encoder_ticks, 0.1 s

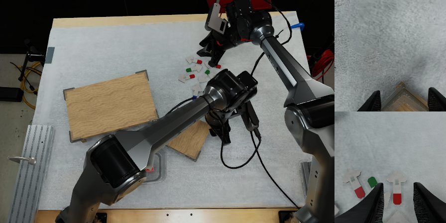R joints 15 128 -108 50 -34 -65, 514 -51 83, 19 62 -76, 96 -29 0, 29. L joints -51 121 -101 77 -1 12, 272 -69 63, 0 -1 -100, -96 -28 0, 44. Camera 18 48 837, 36 2 -93, -1 -100 -2
2223,3507,825,2619,1665,1304,29,1462,3425,897,2919,2035,2188,44

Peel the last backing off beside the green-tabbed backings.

2223,3507,825,2619,1665,1304,29,1469,3406,930,2905,2035,2193,0
